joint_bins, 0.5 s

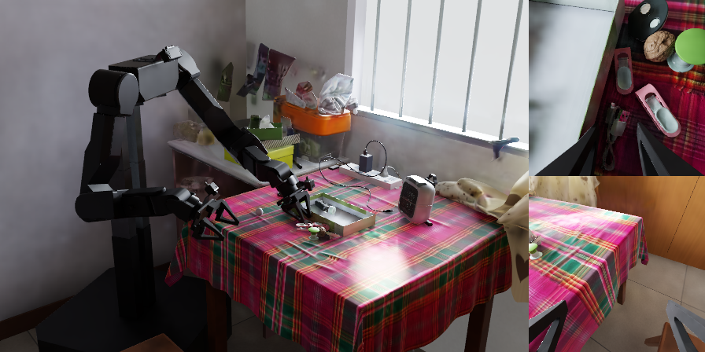R joints 4 16 -12 -105 -20 6 37, 440 -331 99, 92 -1 -39, -2 -100 -3, 99. L joints 42 0 -57 61 30 30 -55, 575 -19 26, 58 -9 -81, -29 -95 -9, 37. Camera 1045 -1661 792, -33 88 -34, 94 35 0

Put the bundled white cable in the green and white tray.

128 128 128 128 128 128 128 253 128 128 128 126 129 127 130 97
